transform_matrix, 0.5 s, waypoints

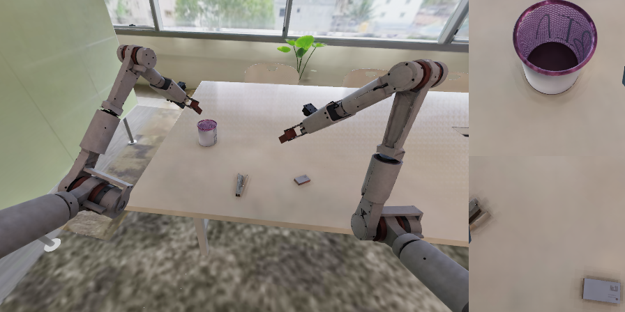R 629 -179 216, 57 32 -76, 50 -87 0, 78. L 851 163 193, 54 -34 -76, -54 -84 0, 78. Base. Head 0 40. Camera 111 1 569, 77 -1 -64, -1 -100 0
right matrix: 0.656 0.499 0.566 0.629 0.380 -0.867 0.323 -0.179 0.652 0.003 -0.758 0.216; gripper: 0.078
left matrix: 0.645 -0.535 0.545 0.851 -0.411 -0.845 -0.343 0.163 0.644 -0.002 -0.765 0.193; gripper: 0.078
base: 0.000 0.000 0.000
head: 0.000 0.700

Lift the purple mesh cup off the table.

left matrix: 0.645 -0.535 0.546 0.852 -0.410 -0.845 -0.343 0.163 0.645 -0.003 -0.764 0.193
base: 0.008 0.001 0.004
head: 0.000 0.699
